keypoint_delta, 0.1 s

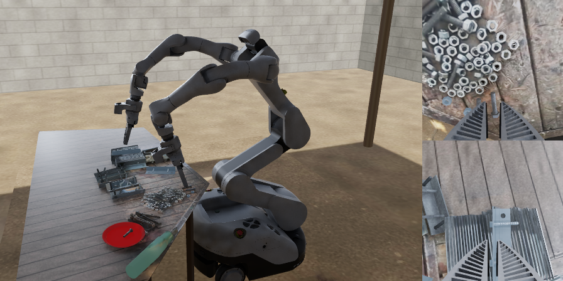R -462 733 1988, -26 96 -6, -27 -1 96, 12. L -123 821 1667, 29 95 6, -21 0 98, 20. Base. Camera 854, 0 34 94, 100 0 0

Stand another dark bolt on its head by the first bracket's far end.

R500500500501500496498500504 L500503500499499505501499496 B500500500
